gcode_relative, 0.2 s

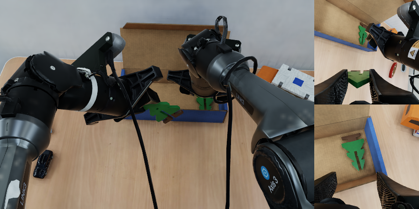R 381 -65 106, 34 -17 -92, -25 -97 9, 57. L 275 64 209, 42 -54 -73, 19 -73 66, 31. Camera -30 23 655, 56 4 -83, 7 -100 0

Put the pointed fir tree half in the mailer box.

T1 G91 G1 X-20.6 Y1.5 Z4.9 A9.7 B1.4 C-16.8 S63.7
T2 G91 G1 X3.5 Y-16.8 Z-20.8 A-4.7 B12.9 C11.3 S0.0
